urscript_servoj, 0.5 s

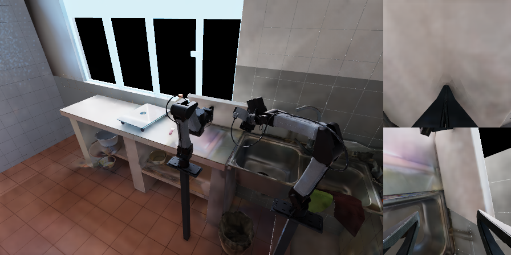R joints 65 83 76 -25 24 -49, 247 49 294, 70 52 -49, 61 -9 79, 85. L joints 1 83 16 81 -2 -90, 376 321 246, 97 4 24, -24 0 97, 0. Camera -717 -184 817, 73 45 -52, 52 -85 -1
servoj([1.1290, 1.4512, 1.3192, -0.4365, 0.4243, -0.8598]) # right
rq_move(35) # right
servoj([0.0124, 1.4558, 0.2867, 1.4157, -0.0296, -1.5681]) # left
rq_move(255) # left

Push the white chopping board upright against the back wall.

servoj([1.1454, 1.3434, 1.1979, -0.2737, 0.4884, -0.8518]) # right
servoj([0.0193, 1.6843, 0.6143, 1.3821, -0.0189, -1.5663]) # left
